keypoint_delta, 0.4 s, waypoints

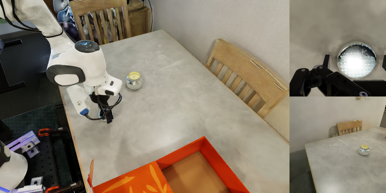R -171 661 486, 0 100 0, -51 0 86, 87. Camera 673, 0 75 67, 100 0 0

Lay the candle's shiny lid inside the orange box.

R500499500502501497498501505
